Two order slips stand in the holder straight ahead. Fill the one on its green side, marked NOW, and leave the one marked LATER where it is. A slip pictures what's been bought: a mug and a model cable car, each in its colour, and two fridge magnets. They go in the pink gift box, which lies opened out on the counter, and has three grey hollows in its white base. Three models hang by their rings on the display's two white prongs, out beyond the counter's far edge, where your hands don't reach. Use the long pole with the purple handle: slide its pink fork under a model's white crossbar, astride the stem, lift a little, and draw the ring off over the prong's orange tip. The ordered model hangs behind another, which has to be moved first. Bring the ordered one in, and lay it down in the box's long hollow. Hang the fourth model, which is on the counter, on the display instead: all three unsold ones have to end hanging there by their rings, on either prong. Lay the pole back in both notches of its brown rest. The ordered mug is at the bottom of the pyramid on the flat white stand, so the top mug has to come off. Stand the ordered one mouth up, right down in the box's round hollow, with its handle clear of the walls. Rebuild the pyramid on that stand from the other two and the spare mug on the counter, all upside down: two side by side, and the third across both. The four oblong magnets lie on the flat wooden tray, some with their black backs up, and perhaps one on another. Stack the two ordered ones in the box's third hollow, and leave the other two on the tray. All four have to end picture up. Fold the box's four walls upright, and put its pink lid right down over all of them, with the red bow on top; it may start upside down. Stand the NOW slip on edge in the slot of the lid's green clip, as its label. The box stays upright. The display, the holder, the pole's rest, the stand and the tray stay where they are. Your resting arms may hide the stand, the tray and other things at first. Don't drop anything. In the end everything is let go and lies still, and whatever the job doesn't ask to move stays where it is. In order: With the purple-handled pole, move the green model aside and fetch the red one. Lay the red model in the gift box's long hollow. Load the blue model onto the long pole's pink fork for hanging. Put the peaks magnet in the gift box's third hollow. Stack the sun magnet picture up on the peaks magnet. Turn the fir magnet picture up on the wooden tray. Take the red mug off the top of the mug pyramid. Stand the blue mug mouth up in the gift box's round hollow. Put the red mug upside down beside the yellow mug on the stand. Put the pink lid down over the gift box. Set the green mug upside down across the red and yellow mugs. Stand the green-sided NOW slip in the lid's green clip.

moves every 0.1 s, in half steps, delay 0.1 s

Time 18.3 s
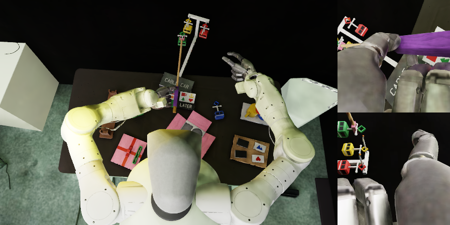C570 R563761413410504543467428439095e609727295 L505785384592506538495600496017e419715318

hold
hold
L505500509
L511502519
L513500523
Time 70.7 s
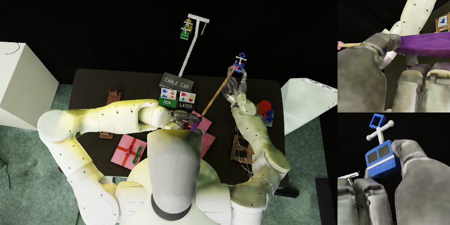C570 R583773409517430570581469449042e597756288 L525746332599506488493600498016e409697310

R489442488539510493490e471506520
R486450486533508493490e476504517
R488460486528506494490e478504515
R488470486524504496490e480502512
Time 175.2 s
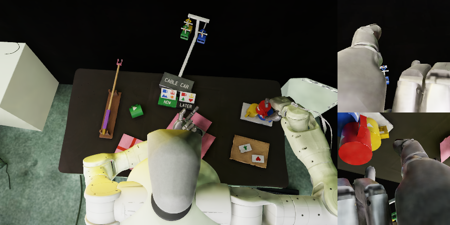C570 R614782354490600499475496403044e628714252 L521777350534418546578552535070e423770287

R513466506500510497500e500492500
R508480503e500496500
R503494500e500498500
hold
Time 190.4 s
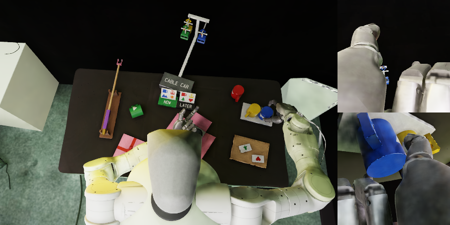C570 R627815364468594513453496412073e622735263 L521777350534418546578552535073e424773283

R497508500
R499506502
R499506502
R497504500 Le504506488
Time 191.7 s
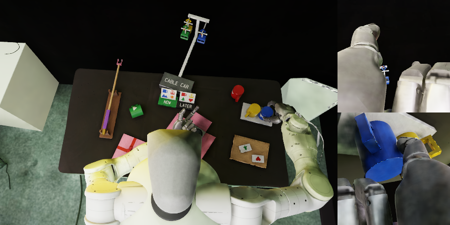C570 R626816364468594513453496412055e622736263 L521777350534418546578552535074e425774281

R500500500500500500460
R500490500
R500478500
R502474501
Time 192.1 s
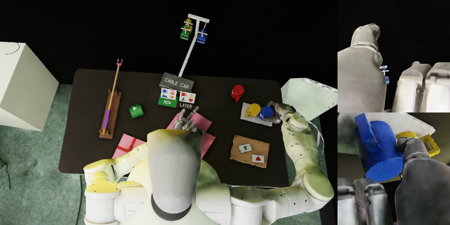C570 R626815364468594513453496412055e622735263 L521777350534418546578552535074e425774281

R502474501
R502484501
R503494500
hold
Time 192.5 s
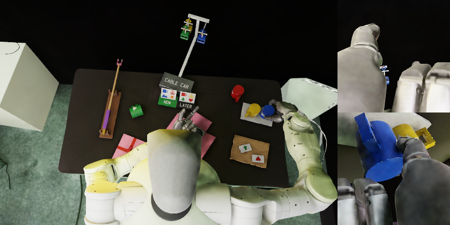C570 R626811364468594513453496412055e623733262 L521777350534418546578552535074e425774281

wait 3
Le500500500
L499496502506498505500e499500502
L496492502514498511500e494498501
L490490503519498515500e490496503
L488490503525496520500e488494503
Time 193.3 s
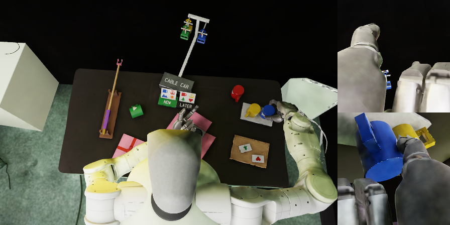C570 R626811364468594513453496412055e623733262 L521776350538417541575554539074e424773281

L486486504530494524500e486494502
L486486504534494527500e483492502
L485486503538494530500e482490504
L482486504541492532500e479488504
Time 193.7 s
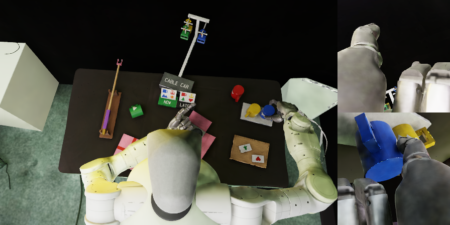C570 R626811364468594513453496412055e623733262 L518774350553418522562556555074e421772282

L480488502544492535500e478488503
L479490504545490536500e478488503
L479490504548490536500e478488503
L480492502548490536500e479488501
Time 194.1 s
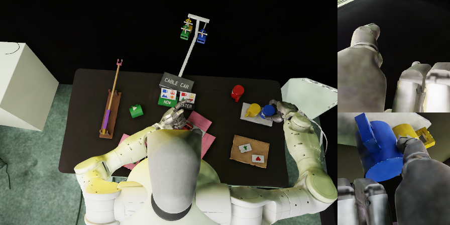C570 R626811364468594513453496412055e623733262 L515772350573432500544547576074e417769283

L478496503548490536500e479486501
L478498503548492536500e479486501
L479500504547492534500e480486502
L479500504546492532500e482486501
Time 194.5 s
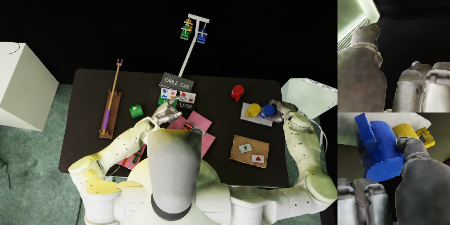C570 R626811364468594513453496412055e623733262 L510773351589458484528525593074e412767283

L479502504543492529500e482488501
L480504502539494525500e484488500
L483504502534496525500e486490499
L485504503529496521500e487490500
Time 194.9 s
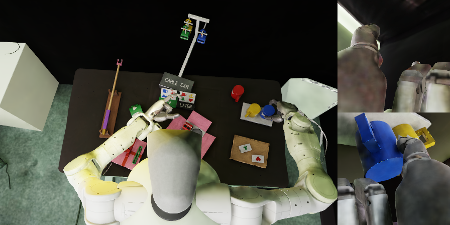C570 R626811364468594513453496412055e623733262 L506774352597484480521500598074e409764283

L488504503523498516500e490492500
L490502503517498511500e493494499
L493502502511498506500e496496499
Le498498499
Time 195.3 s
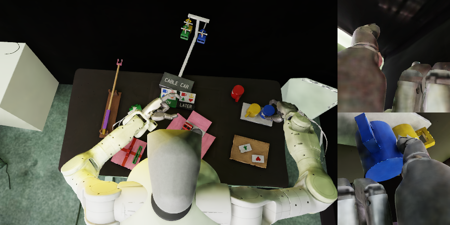C570 R626811364468594513453496412055e623733262 L503775353598497480519487597074e407763283

hold
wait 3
R500490503e502496497
R505458507500504503490e505488491
R513418510502506504490e511476483
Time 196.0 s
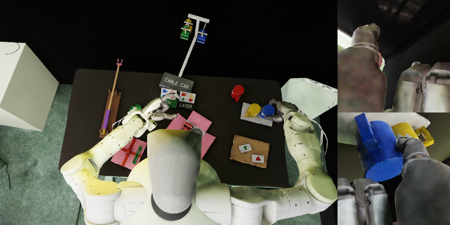C570 R626809364467594513453496412055e624732261 L503775354598498480519486597074e407763283

R515386510500506503490e513466477
R512362507e513460477
R506350502e511456476
R498352493500498497490e510456477
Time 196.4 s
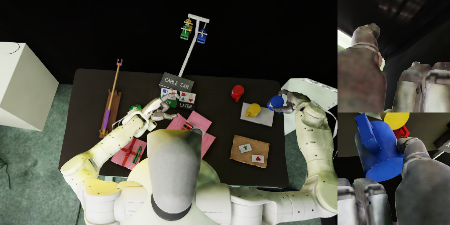C570 R628782366466593514450495413055e626725257 L503775354598498480519486597074e407763283

R492370488501494496490e508460481
R490400487499494494490e506466487
R492442491e502480494
R498478499e501492498
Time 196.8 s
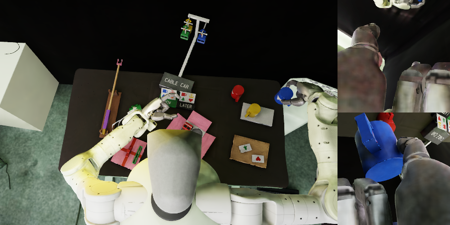C570 R626758364468594513453496412055e628718253 L503775354598498480519486597074e407763283

hold
hold
hold
hold
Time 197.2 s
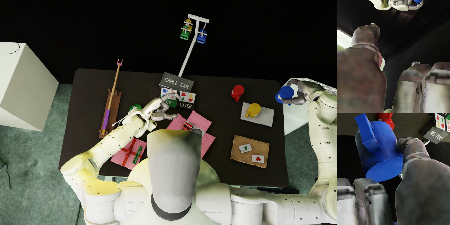C570 R626756364468594513453496412055e628717253 L503775354598498480519486597074e407763283

R487510500499498504490e499504502
R451534504501492518490e497524508
R400566510501486537490e492552514
R356588508501482554490e485576519
R321592501501478570490e475596519
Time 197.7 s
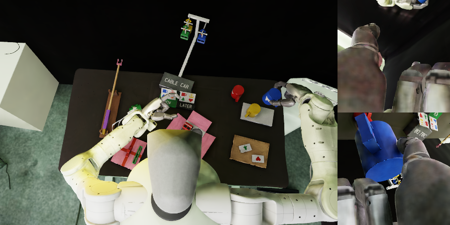C570 R611766365449585510461488409055e626725255 L503775354598498480519486597074e407763283

R297582489502480581490e462610516
R287562479502484588490e448618507
R290538472499490594490e433620501
R303512469500496597490e419616492
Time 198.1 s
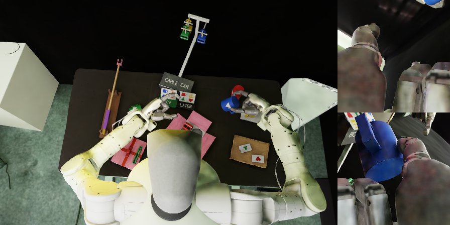C570 R567780362408539502486473405055e617748257 L503775354598498480519486597074e407763283

R330492470499504594490e410604485
R357478471495510590490e403592477
R386472473494512582490e404578473
R414472480494514569490e410560475
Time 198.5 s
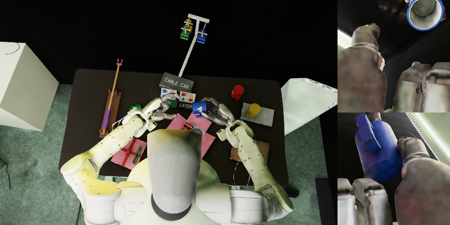C570 R533777356404471506503468405055e599769254 L503775354598498480519486597074e407763283

R439476487494514556490e423542478
R459480491494512543490e441528481
R477488494496506525490e466516488
R491496498498502509490e488506496
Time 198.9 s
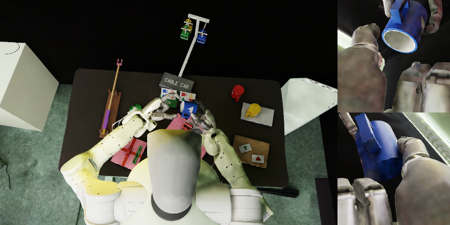C570 R522772354423439517507466406056e584777249 L503775354598498480519486597074e407763283

hold
hold
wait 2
L502496501498498503500
L505494504496494505500
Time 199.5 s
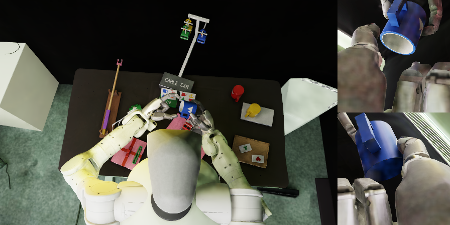C570 R521772354424437518507465407056e583778249 L503775354598498480519487597074e407763283

L509498502
L512500497
L512500497
L511500499
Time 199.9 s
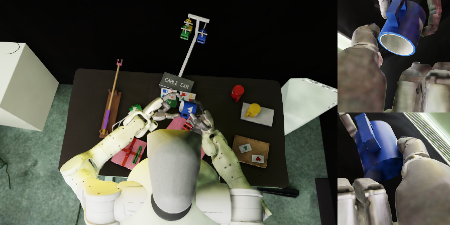C570 R521772354424437518507465407056e583778249 L505774354598500483517488598074e407763283

L511500499e511512493
L508500499e511512493
L507500498
L507500498
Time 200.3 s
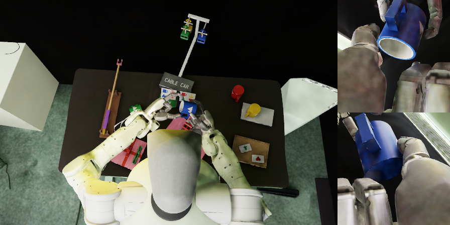C570 R521772354424437518507465407056e583778249 L507774353599500483517488598074e408764282

L508500499
L508500499
L508500499
L508500499
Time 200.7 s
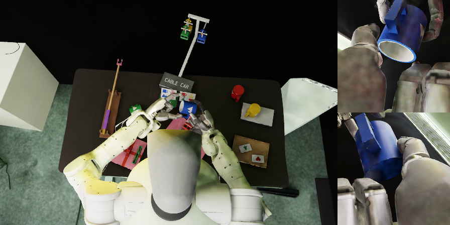C570 R521772354424437518507465407056e583778249 L508774353598500483517488598074e409765282

L507500498
L507500498e509510492
L508500499e511512493
L508500499
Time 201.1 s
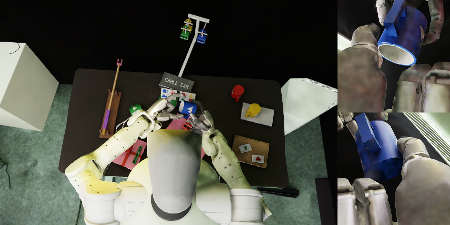C570 R521772354424437518507465407056e583778249 L510774353599500483517488598074e410766282

L506502499
hold
hold
hold
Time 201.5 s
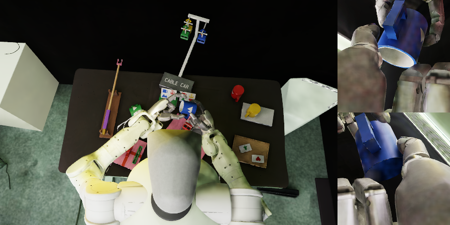C570 R521772354424437518507465407056e583778249 L511774353598500483517488598074e411766282

hold
L500500500500500500460
L500500500500500500460
L500500500500500500460
L500500500500500500460
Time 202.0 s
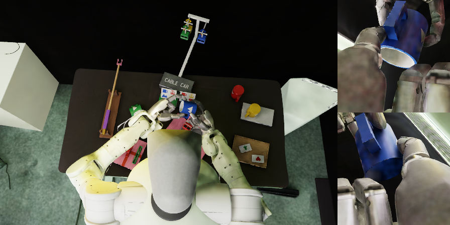C570 R521772354424437518507465407056e583778249 L511774353598500483517488598055e411766282

L500500500500500500460
hold
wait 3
R500500497500500500523
R500500497500500500523
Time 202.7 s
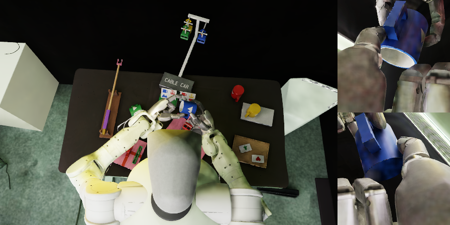C570 R521772354424437518507465407056e583778249 L511774353598500483517488598055e411766282

R500500500500500500520
hold
hold
hold
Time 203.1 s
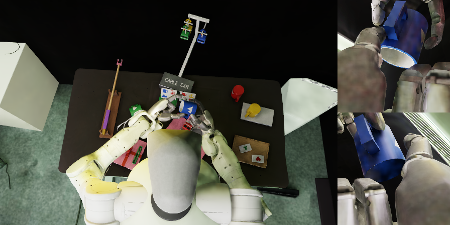C570 R521771354424437517507465407073e583778249 L511774353598500483517488598055e411766282

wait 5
R526528493e510496497
R580574477e526488490
R594578472e527488488
R550538486e515494494
R508506496
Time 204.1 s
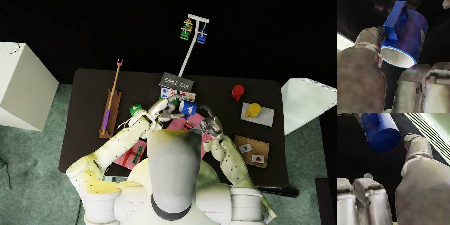C570 R534783350424437518507465407073e587776247 L511774353598500483517488598055e411766282

hold
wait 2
R523496510498494496500e523488510
R572484534489486488500e568462531
R610466551484482482500e596438540
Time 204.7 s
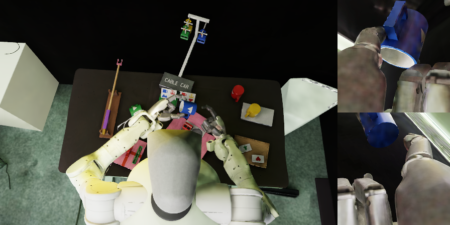C570 R539783351422439516510463408073e590774249 L511774353598500483517488598055e411766282

R590464538488486483500e575444531
R540482517496494492500e533472513
R508498503
hold
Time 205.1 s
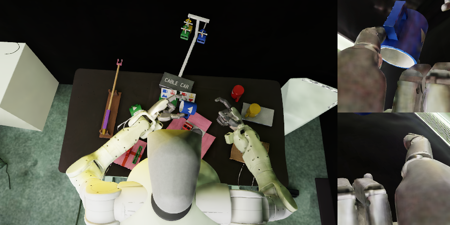C570 R553778358416447514513456411073e603765254 L511774353598500483517488598055e411766282

hold
hold
L509506495499502504490e502500501
L531522481498510516490e506502505
L554544464496518530490e514504511
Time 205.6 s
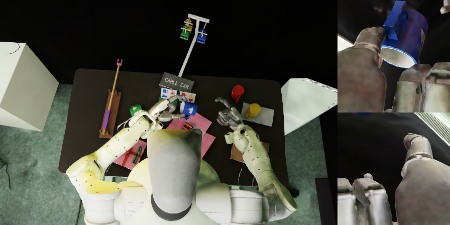C570 R553778358416447514513456411073e603765254 L512776352598503481520489597055e412767282

L569564448496522543490e520504513
L573580440499524556490e525506517
L562592442506522566490e528506520
L544596451513516571490e529504521
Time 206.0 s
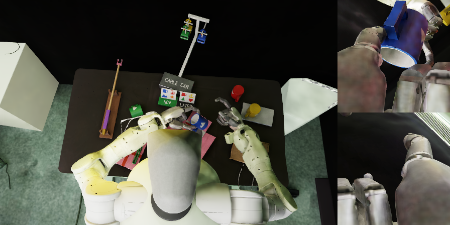C570 R553778358416447514513456411073e603765254 L525790341586538465537501593055e416768285

L525592466520512572490e531504519
L506578487528506568490e531502519
L492558507530500562490e528500517
L485536516529498551490e524500514
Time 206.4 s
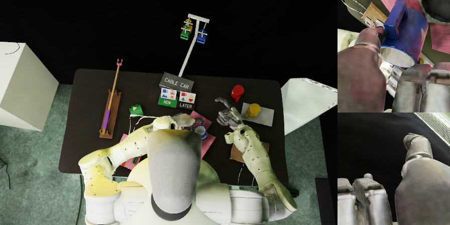C570 R553778358416447514513456411073e603765254 L528806336551581471541507591055e422768289

L486518517524496537490e517500511
L490508513515496520490e511500506
L498502506507500508490e503500502
hold
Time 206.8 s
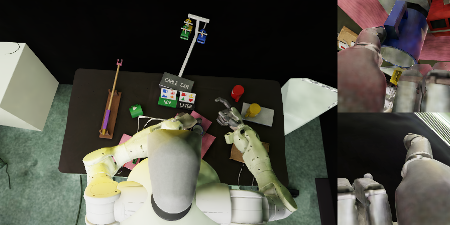C570 R553778358416447514513456411073e603765254 L526809338531594484538503592055e426768291

hold
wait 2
L500504500500498500490
L502506501
L503506500500496500490
